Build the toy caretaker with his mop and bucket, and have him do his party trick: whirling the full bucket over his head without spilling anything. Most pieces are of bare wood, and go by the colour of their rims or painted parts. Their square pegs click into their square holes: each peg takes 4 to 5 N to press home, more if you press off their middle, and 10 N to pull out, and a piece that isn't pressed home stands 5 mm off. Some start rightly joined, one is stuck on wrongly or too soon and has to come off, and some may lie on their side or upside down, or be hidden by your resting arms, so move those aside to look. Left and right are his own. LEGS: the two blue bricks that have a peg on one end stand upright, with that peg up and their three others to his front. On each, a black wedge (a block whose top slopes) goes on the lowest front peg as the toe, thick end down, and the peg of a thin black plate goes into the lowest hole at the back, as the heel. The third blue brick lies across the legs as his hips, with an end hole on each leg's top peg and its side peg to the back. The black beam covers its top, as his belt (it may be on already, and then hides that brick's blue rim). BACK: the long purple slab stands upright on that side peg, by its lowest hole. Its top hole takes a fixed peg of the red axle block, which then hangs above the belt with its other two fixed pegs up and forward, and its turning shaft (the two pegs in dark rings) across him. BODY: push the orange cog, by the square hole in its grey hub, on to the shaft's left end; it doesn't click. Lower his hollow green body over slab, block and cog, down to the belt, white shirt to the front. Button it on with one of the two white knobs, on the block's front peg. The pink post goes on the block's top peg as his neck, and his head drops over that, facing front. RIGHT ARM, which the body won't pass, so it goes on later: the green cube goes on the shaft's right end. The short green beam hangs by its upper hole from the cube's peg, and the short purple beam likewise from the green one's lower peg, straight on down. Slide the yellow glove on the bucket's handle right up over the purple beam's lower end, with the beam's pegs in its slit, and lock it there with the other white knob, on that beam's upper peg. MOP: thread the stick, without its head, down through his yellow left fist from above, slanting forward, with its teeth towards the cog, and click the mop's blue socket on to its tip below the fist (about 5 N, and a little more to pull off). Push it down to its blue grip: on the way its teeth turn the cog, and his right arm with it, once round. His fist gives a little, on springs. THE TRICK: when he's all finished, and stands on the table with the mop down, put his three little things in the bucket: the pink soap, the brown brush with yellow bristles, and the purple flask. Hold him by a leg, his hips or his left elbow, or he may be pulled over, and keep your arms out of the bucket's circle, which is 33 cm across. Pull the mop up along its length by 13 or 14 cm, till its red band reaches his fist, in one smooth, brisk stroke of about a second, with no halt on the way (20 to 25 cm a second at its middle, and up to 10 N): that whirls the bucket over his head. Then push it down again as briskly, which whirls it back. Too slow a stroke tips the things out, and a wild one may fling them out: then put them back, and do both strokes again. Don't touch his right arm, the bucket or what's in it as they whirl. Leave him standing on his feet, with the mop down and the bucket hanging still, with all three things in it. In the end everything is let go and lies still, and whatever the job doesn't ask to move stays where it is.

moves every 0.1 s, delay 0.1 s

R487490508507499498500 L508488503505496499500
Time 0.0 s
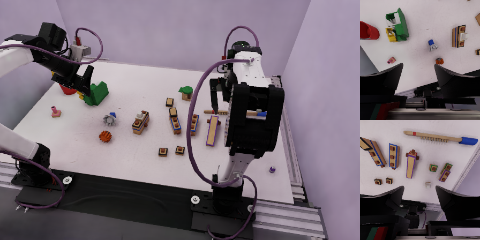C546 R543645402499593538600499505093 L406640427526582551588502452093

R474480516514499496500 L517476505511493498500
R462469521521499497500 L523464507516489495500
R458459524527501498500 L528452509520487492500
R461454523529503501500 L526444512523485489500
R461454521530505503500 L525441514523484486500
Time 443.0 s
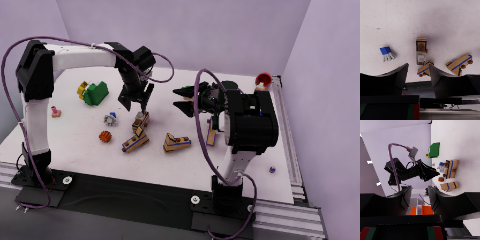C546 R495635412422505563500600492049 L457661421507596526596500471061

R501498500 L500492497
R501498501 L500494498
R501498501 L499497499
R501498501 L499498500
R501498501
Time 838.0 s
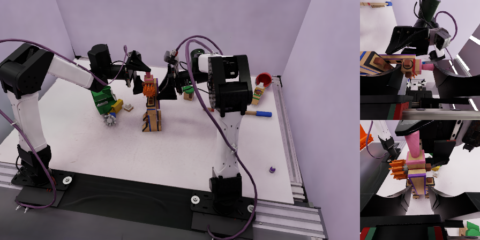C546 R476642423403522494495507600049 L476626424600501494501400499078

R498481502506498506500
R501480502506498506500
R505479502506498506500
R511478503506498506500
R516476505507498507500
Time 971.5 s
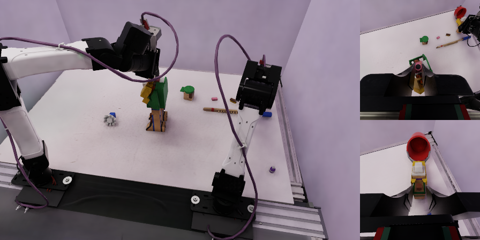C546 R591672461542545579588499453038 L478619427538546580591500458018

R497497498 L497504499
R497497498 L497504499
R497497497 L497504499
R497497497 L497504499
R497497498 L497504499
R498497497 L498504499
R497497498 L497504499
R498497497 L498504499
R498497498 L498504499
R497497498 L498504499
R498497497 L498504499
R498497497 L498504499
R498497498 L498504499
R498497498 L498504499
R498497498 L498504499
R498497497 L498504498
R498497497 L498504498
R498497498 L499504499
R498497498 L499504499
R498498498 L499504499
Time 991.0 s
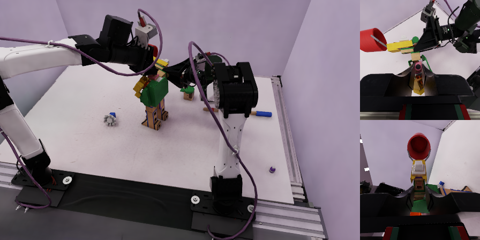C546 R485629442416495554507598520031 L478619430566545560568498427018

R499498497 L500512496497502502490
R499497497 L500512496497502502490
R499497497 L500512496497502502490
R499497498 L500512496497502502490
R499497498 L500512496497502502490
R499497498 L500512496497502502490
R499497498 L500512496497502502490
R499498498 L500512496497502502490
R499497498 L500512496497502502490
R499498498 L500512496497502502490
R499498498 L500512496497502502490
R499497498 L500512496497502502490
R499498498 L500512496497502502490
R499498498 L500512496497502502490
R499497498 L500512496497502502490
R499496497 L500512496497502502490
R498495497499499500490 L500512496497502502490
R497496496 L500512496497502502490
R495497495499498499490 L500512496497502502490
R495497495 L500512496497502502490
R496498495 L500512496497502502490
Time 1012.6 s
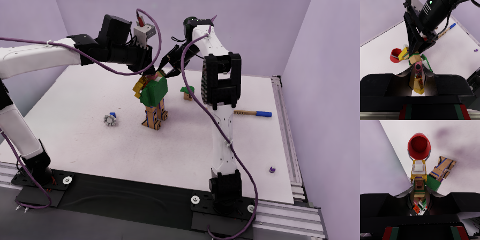C546 R480633441435573522566568468031 L477619430565546561569497428017

R503502498499501497490 L505511496497503502490
R503502498499501497490 L504511496497503502490
R503502498499501497490 L504511496498503502490
R503502498499501497490 L505511495498503502490
R503502498499501497490 L505511495498503502490
R503502498 L504511496498503502490
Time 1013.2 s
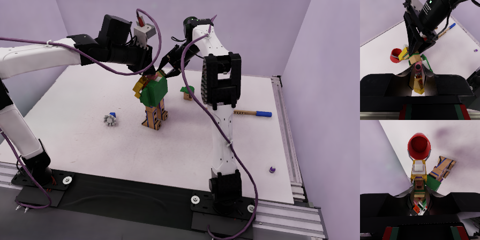C546 R480633441436573522566568468031 L477619430565546561569497428017

R502502498 L504511497498503502490
R502502498 L504511496498503502490
R502502498 L504511496498503502490
R502502498 L505511495498503502490
R502502498 L504511496498503502490
R502502498 L505511496498503502490
R502502498 L504511496498503502490
R501501498 L505511496498503502490
R501501498 L504511496498503502490
R501501498 L504511496498503502490
R501502498 L504511496498503502490
R501501498 L504511496498503502490
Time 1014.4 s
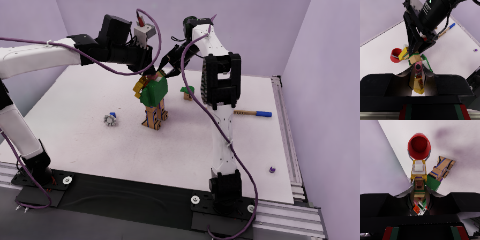C546 R480633441436574522567567468031 L477619430565546560569497428017

R501502498 L505511496498503502490
R501501498 L504511496498503502490
R501501498 L504511496498502502490
R500501499 L504511497498502502490
R500500500500500500490 L504511497498502502490
R500500500500500500532 L503511498498502502490
R500500500500500501532 L503511498498502502490
R500500500500500501527 L503511498498502502490
R499499501 L503511497498502502490
R498498501 L503511497498502502490
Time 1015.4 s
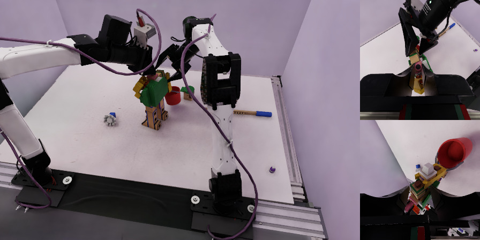C546 R481634441438575522568565467062 L477619430565546560569497428017

R498498501 L503511497498502502490
R498498501 L503511497498502502490
R501495500 L503511497498502502490
R503492499 L503511497498502502490
R507488498 L503511498498502502490
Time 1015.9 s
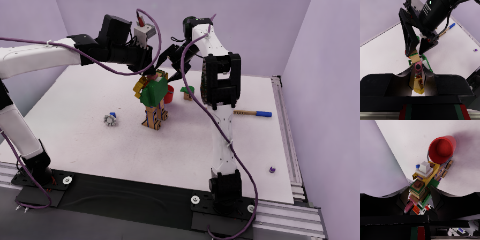C546 R481634441439576522568565466062 L477619430565546560569497428017

R509483498502499502500 L503511498498502502490
R512478497502499503500 L503511498498502502490
R515477496501499503500 L503511497498502502490
R521477494501499503500 L503511497498502502490
R525477493501498503500 L503511497498502502490
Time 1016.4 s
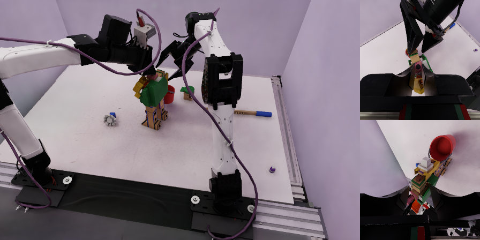C546 R485628439439576523569565468062 L477619430565546560569497428017

R530481491502496504500 L503511497498502502490
R533483490503494505500 L503511497498502502490
R532491492506490506500 L503511498498502502490
R529493494509486506500 L503511498498502502490
R522496498514483507513 L503511498498502502490
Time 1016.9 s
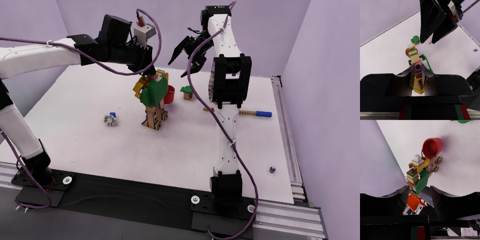C546 R498625437439576522571565473062 L477619430565546560569497428017

R517499501516481507513 L503511497498502502490
R514503504517480508510 L503511497498502502490
R513507506517480508500 L503511497498502502490
R512511508517480508500 L503511497498502502490
R512511509518481508500 L503511497498502502490
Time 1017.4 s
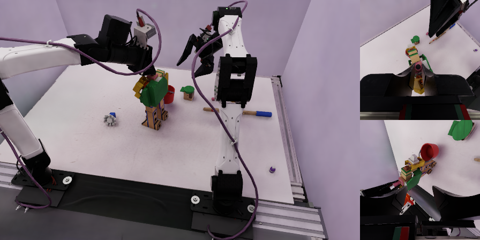C546 R505627439433571522573569499075 L477619430565546560569497428017

R511509509519481508500 L503511497498502502490
R510509510520482509500 L503511498498502502490
R510511511521482509500 L503511498498502502490
R511512513522483509500 L503511498498502502490
R511512514523483509500 L503511497498502502490
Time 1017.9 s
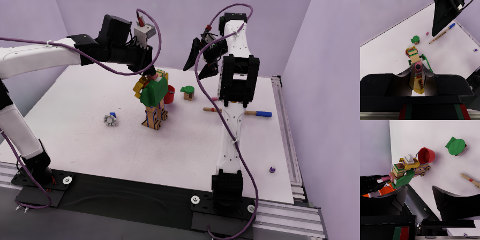C546 R510632441427565521568568527075 L477619430565546560569497428017

R512512516524483509500 L503511497498502502490
R512513516525484510500 L503511497498502502490
R512513516525484510500 L503511497498502502490
R512511516527485510500 L503511497498502502490
R513510517528485510500 L503511497498502502490
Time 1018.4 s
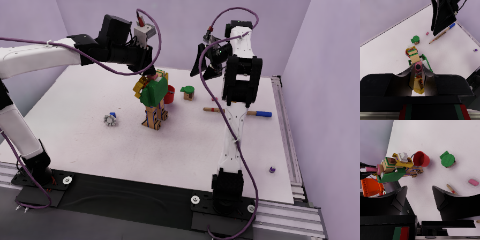C546 R516638445421557522559560554075 L477619430565546560569497428017

R513511517529485509500 L503511498498502502490
R513511517530486509500 L503511498498502502490
R513512518530487509500 L503511498498502502490
R513511518531488510500 L503511497498502502490
R513513520531489510500 L503511497498502502490
